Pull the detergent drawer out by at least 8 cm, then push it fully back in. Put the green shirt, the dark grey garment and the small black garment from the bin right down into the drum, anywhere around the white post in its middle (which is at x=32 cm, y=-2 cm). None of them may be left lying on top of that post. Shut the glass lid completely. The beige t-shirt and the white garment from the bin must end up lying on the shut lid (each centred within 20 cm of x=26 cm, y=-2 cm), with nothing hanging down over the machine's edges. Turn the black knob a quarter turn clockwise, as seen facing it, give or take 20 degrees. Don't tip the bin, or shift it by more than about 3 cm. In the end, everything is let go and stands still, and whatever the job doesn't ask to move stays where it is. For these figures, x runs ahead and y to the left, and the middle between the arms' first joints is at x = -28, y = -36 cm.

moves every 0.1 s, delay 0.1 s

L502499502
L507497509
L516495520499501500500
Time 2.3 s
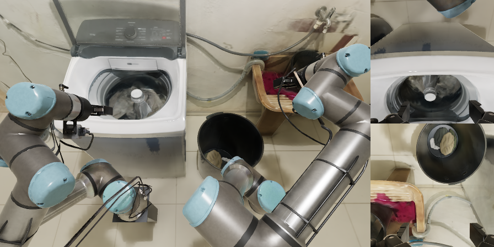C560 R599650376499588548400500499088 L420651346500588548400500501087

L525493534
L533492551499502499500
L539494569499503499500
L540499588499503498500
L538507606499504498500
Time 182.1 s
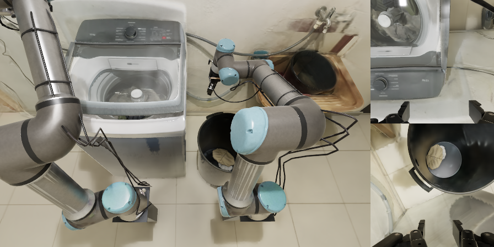C560 R537720424492600503459499409044 L362609435501582557400500502087

R526600489499493495500
R529610478498492494500
R532614467498491494500
R535623454497490493500
R528597460498492495500
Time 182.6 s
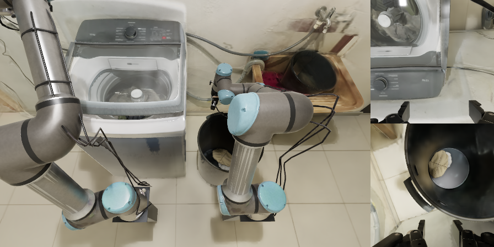C560 R546754420497600501467500406044 L362609435501582557400500502087

R529595450498492495500
R528590441498491495500
R529590431497490494500
R529586422497490494500
R528578418496490494500
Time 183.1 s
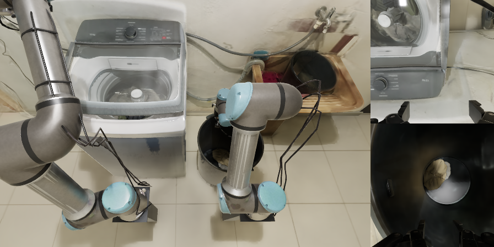C560 R555784404503600499476500403044 L361609435501582557400500502087

R526566417496490494500
R523554420496491494500
R520543426497492495500
R516533434497493496500
R513524443497494497500
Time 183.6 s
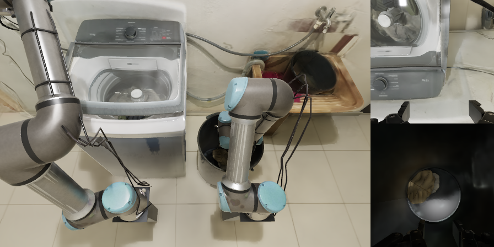C560 R563803380510599496486498401044 L361609435501582557400500502087

R510517454498495497500
R507511467498497498500
R505506479
R503503488
R502502494
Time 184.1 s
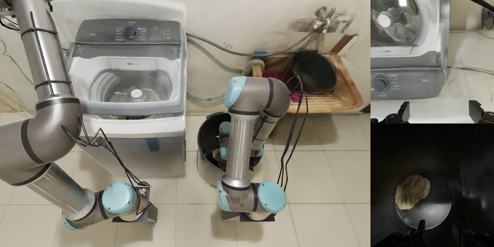C560 R566808368512599495490496401044 L361609435501582557400500502087

R501501497
R501501498
hold
hold
hold
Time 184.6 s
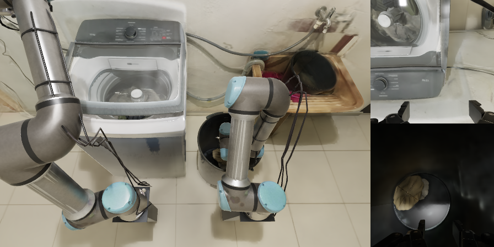C560 R567809367513599494491495401044 L361609435501582557400500502087

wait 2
R500503504
R502513512
R505529525499499500500
R508549539
R512571551498498500500
R516591559497498500500
R518610561497497500500
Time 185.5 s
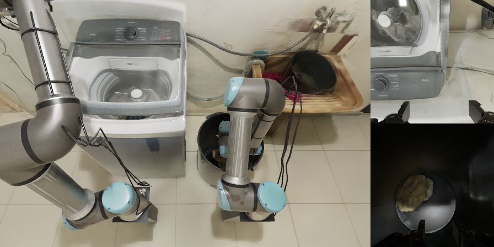C560 R568819375513599493491495401044 L361609435501582557400500502087

R515590547497498500500
R516601543497498499500
R517611538497498499500
R518626534496497499500
R514602525497498500500
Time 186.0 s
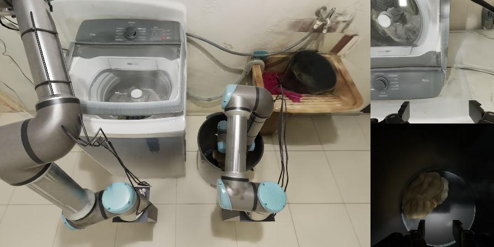C560 R573850390513599491494491401044 L361609435501582557400500502087

R514607518497498500500
R513607510497498500500
R512609504497498500500
R511605499497498500500
R509590495498498500500
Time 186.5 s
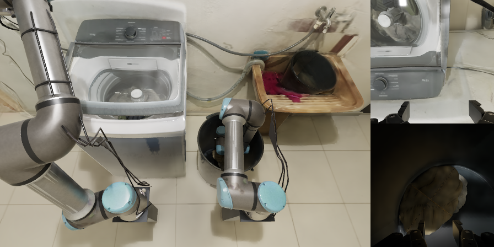C560 R577883396514598488496488401044 L361609435501582557400500502087

R506568494
R504544495
R502525496
R501513498
R501506499
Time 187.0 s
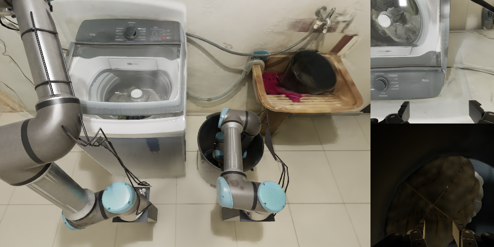C560 R579902395514598487497487401044 L361609435501582557400500502087

R500503500
hold
hold
hold
hold
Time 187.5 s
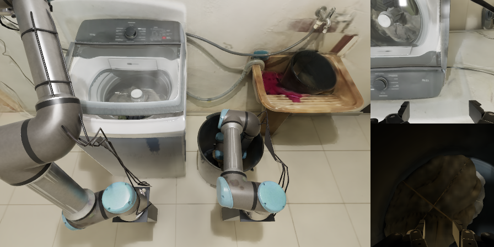C560 R579904395514598487497487401044 L361609435501582557400500502087

hold
R500500500
R500501500
R500502501
R500503501
R500504501
R500504501
R500504501
R500504501
R500504501
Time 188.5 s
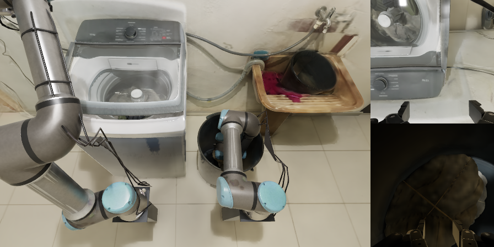C560 R579905395514598487497487401044 L361609435501582557400500502087

R500504501
R500504501
R500504501
R500504501
R500503500
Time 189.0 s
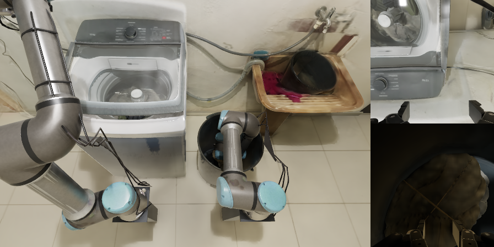C560 R579906395514598487497487401044 L361609435501582557400500502087

R500503500
R500503500
R500503500
R500503500
R500504499
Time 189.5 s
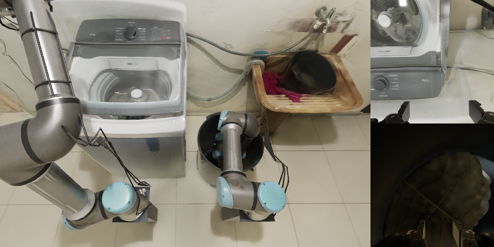C560 R579907395514598487497487401044 L361609435501582557400500502087

R500500500
R500500500
hold
hold
R500499500500500500460
R500500500500500500460
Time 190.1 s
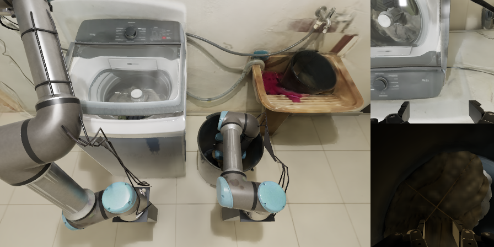C560 R579907395514598487497487401044 L361609435501582557400500502087

R500500500500500500460
hold
R500500501500500500471
R500500501500500500486
R500500501500500500491
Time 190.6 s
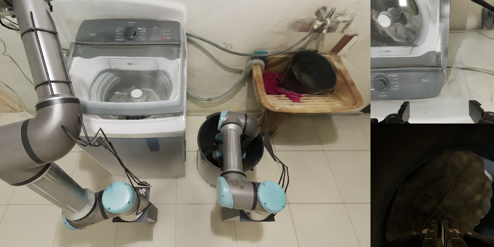C560 R579907395514598486497487401009 L361609435501582557400500502087

R500499501500500500491
R500499501500500500491
hold
hold
hold
hold
hold
hold
R500501499
hold
R500500500
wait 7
R499485501
R499471502
R497447502
R496428502
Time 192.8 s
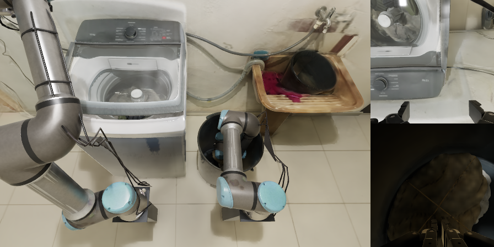C560 R579904396514598486498486401009 L361609435501582557400500502087

R492415497
R490407492
R491427492
R489426487501500500491
R488424484
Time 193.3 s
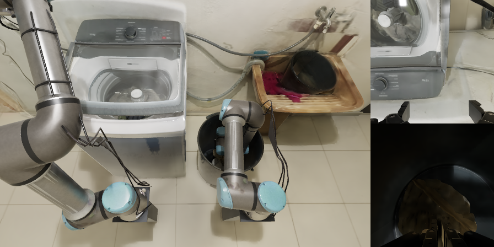C560 R577881394514598486498486401009 L361609435501582557400500502087

R486417481502500499491
R485410478
R488429483
R488427482
R488425482502501499491
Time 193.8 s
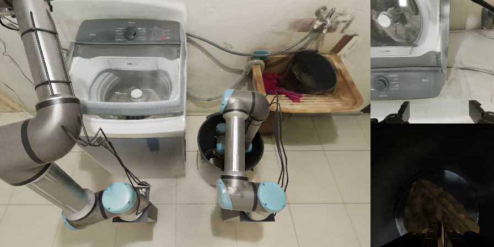C560 R573857389515598487497487401009 L361609435501582557400500502087

R487417481
R486410481
R489429485
R490427486
R490424487501500500491
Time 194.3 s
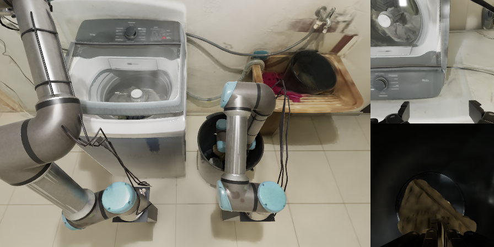C560 R570834384515598488497489401009 L361609435501582557400500502087

R489415488
R489408489502500501491
R491428492
R492426493
R492423495502500502491
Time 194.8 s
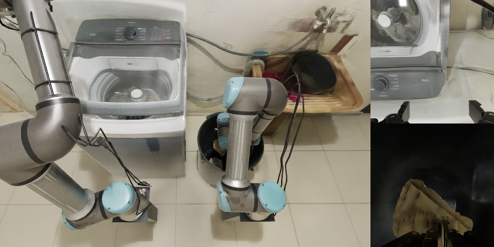C560 R567809381515598490497490401009 L361609435501582557400500502087

R492414497502500503491
R492407498502500504491
R494427499501500503491
R495425500501500503491
R495423501
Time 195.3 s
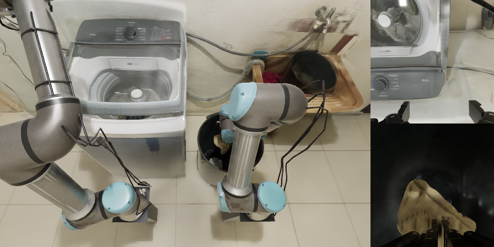C560 R565785380512599491497491400009 L361609435501582557400500502087

R493415503501500503491
R491407505502500503491
R492427504502500503491
R490425505502500503491
R488422505501500503491
